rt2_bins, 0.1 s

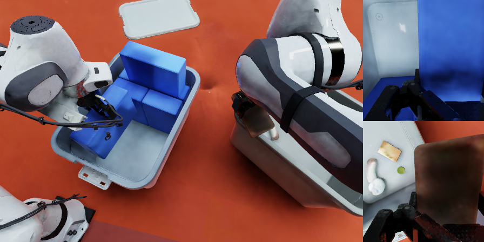R 484 -148 345, -6 -5 -100, -60 80 0, 79. L 346 312 288, 0 0 -100, 12 99 0, 71. Camera 135 -38 855, 44 15 -89, 32 -95 0

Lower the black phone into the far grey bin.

0 135 107 128 128 129 116 142 128 128 105 128 128 128 162
